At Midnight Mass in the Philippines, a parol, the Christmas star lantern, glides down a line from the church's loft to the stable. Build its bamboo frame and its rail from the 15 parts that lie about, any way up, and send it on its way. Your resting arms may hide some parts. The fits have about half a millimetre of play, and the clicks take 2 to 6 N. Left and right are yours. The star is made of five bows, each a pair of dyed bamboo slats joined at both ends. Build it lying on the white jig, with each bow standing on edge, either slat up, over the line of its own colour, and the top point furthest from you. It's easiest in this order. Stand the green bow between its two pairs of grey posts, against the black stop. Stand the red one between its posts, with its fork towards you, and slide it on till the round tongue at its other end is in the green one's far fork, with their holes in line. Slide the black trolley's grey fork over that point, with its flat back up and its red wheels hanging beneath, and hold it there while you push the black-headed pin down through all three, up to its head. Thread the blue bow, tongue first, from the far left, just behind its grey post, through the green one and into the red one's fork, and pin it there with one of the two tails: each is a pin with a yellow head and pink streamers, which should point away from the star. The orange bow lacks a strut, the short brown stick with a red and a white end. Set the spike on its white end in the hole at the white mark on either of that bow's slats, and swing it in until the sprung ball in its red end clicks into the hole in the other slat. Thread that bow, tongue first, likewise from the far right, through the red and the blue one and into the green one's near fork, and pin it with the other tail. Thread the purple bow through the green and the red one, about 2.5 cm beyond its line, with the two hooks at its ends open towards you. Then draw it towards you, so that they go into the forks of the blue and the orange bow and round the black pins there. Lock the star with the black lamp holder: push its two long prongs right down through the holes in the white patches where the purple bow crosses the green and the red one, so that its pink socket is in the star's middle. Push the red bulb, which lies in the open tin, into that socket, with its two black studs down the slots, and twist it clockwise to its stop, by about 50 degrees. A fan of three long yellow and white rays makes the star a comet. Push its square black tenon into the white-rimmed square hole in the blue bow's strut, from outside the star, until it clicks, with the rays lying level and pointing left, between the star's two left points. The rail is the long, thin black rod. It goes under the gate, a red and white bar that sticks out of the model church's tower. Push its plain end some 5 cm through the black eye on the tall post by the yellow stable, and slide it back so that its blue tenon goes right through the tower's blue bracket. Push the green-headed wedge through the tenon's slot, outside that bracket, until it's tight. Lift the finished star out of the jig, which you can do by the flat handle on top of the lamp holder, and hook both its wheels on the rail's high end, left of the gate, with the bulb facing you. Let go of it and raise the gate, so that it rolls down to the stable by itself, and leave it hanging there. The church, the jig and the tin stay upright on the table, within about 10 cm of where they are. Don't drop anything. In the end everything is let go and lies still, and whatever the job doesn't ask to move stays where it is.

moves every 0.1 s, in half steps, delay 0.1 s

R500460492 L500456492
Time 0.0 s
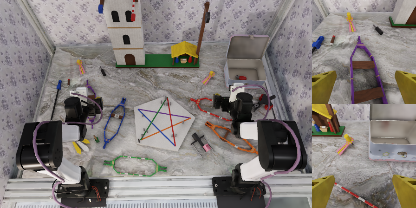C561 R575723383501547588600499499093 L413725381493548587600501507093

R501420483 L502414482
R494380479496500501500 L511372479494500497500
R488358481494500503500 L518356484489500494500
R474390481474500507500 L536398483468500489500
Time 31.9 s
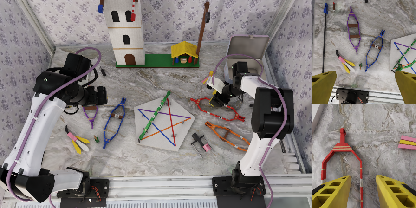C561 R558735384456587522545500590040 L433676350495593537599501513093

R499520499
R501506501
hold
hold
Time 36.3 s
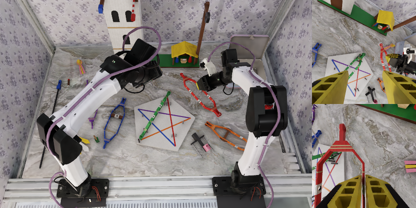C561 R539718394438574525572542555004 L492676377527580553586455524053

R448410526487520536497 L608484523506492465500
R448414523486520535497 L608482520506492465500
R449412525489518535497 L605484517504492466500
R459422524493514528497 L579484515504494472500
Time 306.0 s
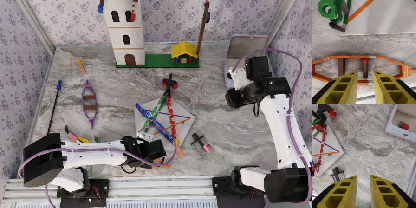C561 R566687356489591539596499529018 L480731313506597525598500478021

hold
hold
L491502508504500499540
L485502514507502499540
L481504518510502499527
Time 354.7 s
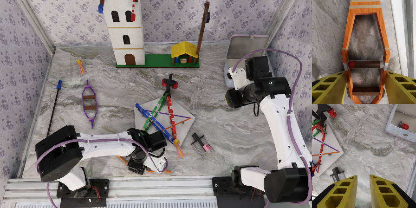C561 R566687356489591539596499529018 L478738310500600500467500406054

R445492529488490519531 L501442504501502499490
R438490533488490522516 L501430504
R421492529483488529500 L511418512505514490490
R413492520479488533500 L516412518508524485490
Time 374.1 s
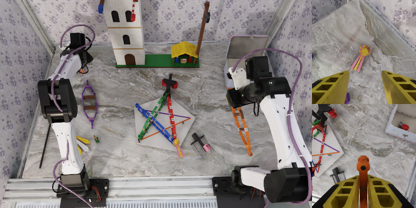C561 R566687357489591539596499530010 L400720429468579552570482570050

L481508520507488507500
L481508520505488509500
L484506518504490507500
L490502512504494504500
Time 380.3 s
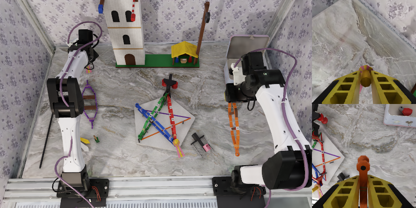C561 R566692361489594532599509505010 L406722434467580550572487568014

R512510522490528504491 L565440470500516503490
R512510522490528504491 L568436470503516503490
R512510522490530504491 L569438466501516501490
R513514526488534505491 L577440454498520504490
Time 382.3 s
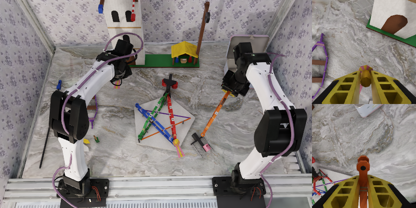C561 R568704374494599516581514443010 L452708399483587547593498536014

R515524511486528499491 L535464432498522507490
R515526508486530499491 L533464432498522504490
R515526508486532499491 L531472428497524506490
R516528512483536499491 L536478412494526505490
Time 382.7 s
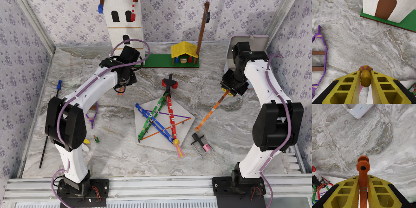C561 R569707376495599513573512433010 L458706389486588546596501528014

R515526511486528499491 L533476429496524504490
R515524508485528498491 L533478429497524503490
R514524503486526497491 L533482426496526501490
R515524505486528497491 L541488411493530501490
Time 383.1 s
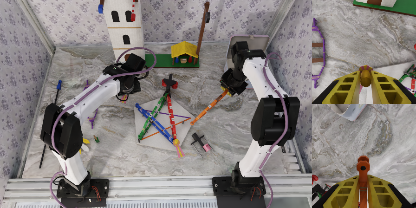C561 R570710378496599509564510424010 L463705379489589545598503518014

R514524501486522497491 L536484429496526498490
R514522501487522498491 L531486428496526498490
R515520502487520498491 L526490422494528500490
R515522502487522498491 L531494409492532500490
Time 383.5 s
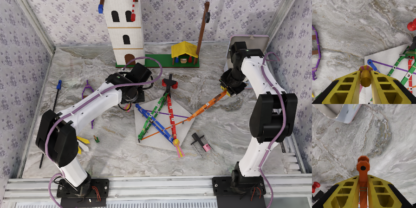C561 R570712379496600507558508419010 L469706368495590542600503507014

R514520501487518498491 L527490426494528497490
R513524499486518497491 L520492424493528498490
R513524502486520497491 L515496419493528498490
R513528502486522497491 L518500405492532500490
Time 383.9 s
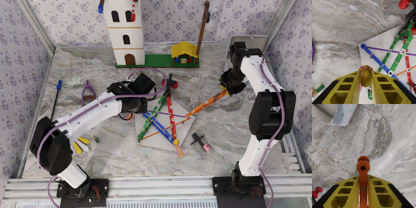C561 R570714380497600505551506415010 L473707357500592539600502495014

R511526498486518497491 L516494423494528500490
R506530492487516495491 L510496423494528500490
R499534490489512497491 L503502424494528500490
R493538487489510497491 L502504417492530500490
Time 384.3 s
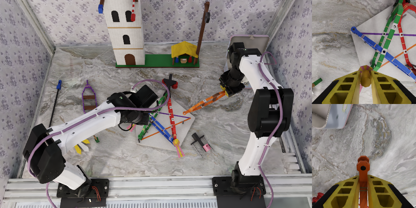C561 R571716381497600503545504411010 L476709345505593535598502483014

R491544487489508497491 L505500425493528498490
R493540490492506497491 L504496448496522498490
R488540492494504497491 L499496466497514500490
R485542492494502497491 L497494481497510500490
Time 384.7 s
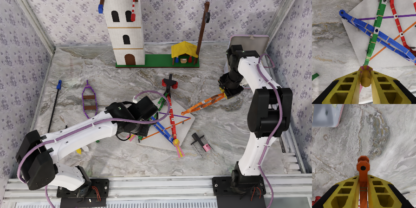C561 R570720379497600501543502410010 L477710338509594532597500474014

R482540492494502497491 L495492486500508500490
R485534495 L495492486500508500490
R487530495 L495492486500508500490
R489528494 L496492487500508500490
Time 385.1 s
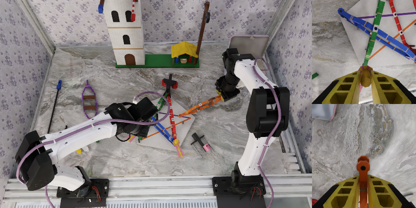C561 R567723378497600501543502410010 L477709337509594532596500473014

R488528492 L498496491
R486526491 L499500496
R488524492
R493520495
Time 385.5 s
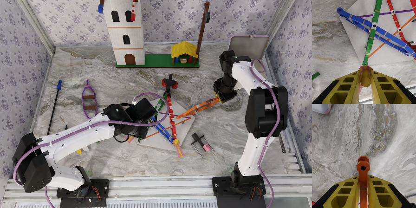C561 R565725377497600500542501409010 L476709336510594532596500470014

R497514497
R500514497
R502514496
R500514494
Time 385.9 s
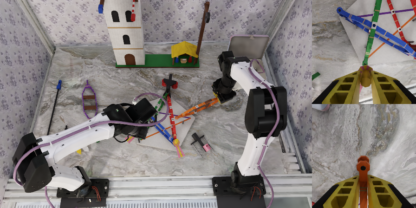C561 R564725377497600501542502409010 L476709336510594532595500470014

R500514494
R500512494
R500510497
R501510499
R501508499
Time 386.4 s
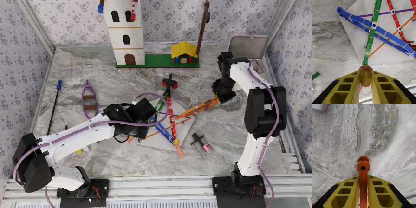C561 R564726377499600500542501409010 L476709336510594532595500470014

R501508499
hold
hold
hold
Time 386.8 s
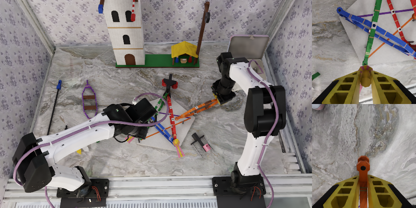C561 R564727376499600499542499409010 L476709336510594532595500470014

hold
R488500492
R474502486
R461502481
R457498483
R472490493
R476486495507502502491
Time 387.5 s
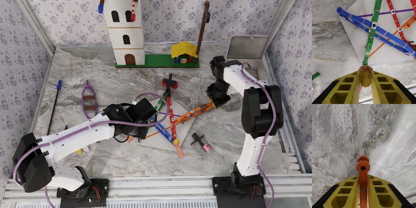C561 R558730373499600496543496410010 L476709336510594532595500470014

R480482496507504502491
R476482492507502502491
R482478498507502502491
R483476499508502503491
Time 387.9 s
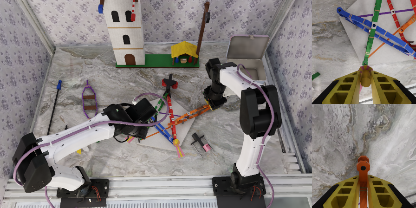C561 R555731371500600495543496410010 L476709336510594532595500470014

R485474498508502503491
R480476496508502503491
R478476496508500503491
R476478495508500503491
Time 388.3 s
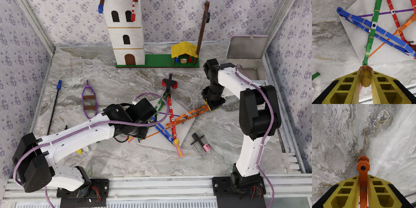C561 R554731371501600496542496409010 L476709336510594532595500470014

R476478495507500505491
R479480495505500506491
R482482495504500507491
R485482495504500507491
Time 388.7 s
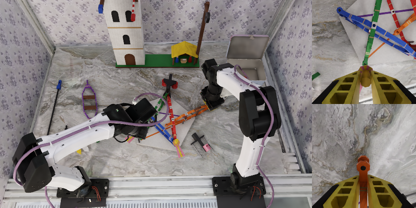C561 R553730371502600497542497409010 L476709336510594532595500470014

R485482495504500507491
R485482495504500507491
R486484497503500506491
R490484498
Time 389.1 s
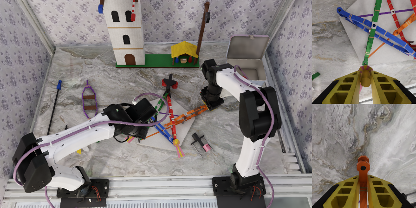C561 R552730370500600498542498409010 L476709336510594532595500470014

R499488501
R504490502
R504492502
R506496500
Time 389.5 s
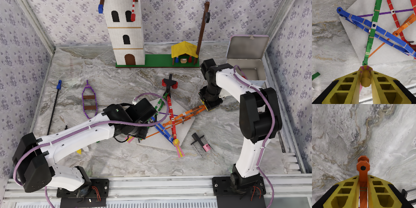C561 R551728370499600499542500409010 L476709336510594532595500470014

R506498500
R503498500
hold
R490500493
R478500485
R468502477
R462504473
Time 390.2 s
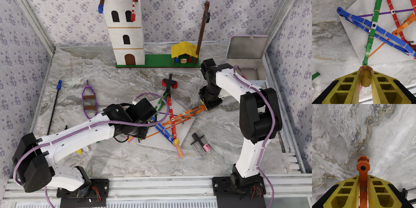C561 R549728370498600499542500409010 L476709336510594532595500470014

R462508470
R464508473
R464508476
R463506477
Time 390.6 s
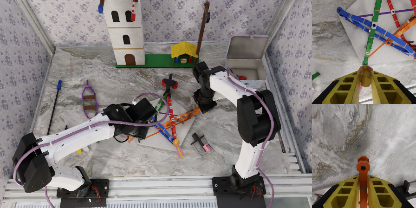C561 R542728366499600499543499410010 L476709336510594532595500470014

R474506483
R477508483
R481508485
R478508485
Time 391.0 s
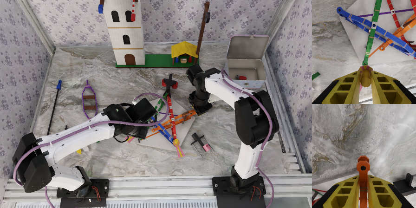C561 R538728363499600498542499409010 L476709336510594532595500470014

R484506488
R486506491
R486506491
R482508489
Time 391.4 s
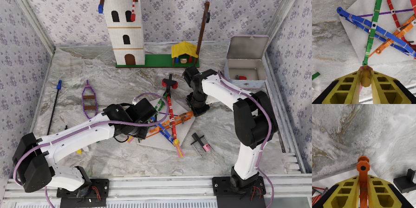C561 R536728362499600498542499409010 L476709336510594532595500470014

R481508488
R485508489
R490508493
R496506496
